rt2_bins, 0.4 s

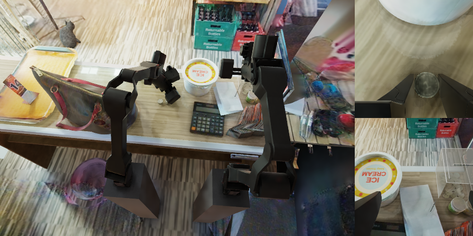R 353 -209 289, 77 1 -64, 1 -100 -1, 86. L 432 48 23, 24 -46 -86, -87 -50 2, 19. Camera -183 -9 833, 50 3 -87, 7 -100 1

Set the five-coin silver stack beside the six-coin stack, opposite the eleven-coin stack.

0 128 128 128 128 128 128 0 120 141 133 128 128 128 221
